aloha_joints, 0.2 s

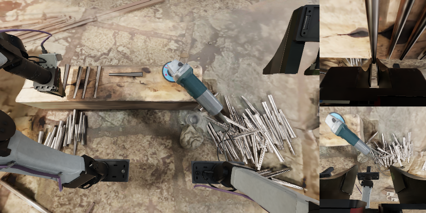R joints -12 85 110 -87 -4 -10, 273 -279 457, 47 -2 -88, -2 -100 1, 87. L joints 32 115 85 -55 3 31, 307 432 191, 10 1 -99, 2 -100 0, 10. Camera 113 4 703, 27 1 -96, 2 -100 0
[0.553, 2.014, 1.489, -0.958, 0.046, 0.533, 0.12, -0.208, 1.491, 1.925, -1.525, -0.076, -0.171, 1.00]

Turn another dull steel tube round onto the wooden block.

[0.563, 2.056, 1.465, -0.894, 0.061, 0.560, 0.00, -0.208, 1.491, 1.925, -1.525, -0.076, -0.171, 1.00]
